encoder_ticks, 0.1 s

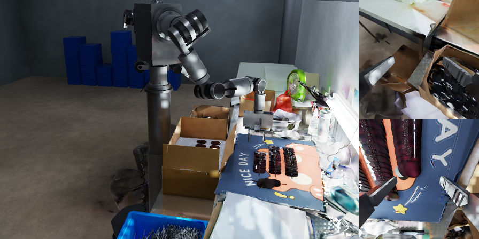R joints 123 -88 70 58 12 -89 -42, 400 -451 225, 0 0 -100, -84 55 0, 68. L joints -80 -90 107 -97 22 42 -24, 509 432 291, 75 1 -67, -1 -100 -3, 78. Torso joints 367. Base. Camera -559 -1800 923, 34 87 -34, 93 -37 0
3446,1052,2850,2707,2190,1040,1574,68,1136,1022,3262,946,2302,2528,1771,78,367,0,0,2048

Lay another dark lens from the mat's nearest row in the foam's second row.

3491,1042,2844,2563,2199,1135,1552,67,1136,1022,3262,946,2302,2528,1771,78,367,0,0,2048
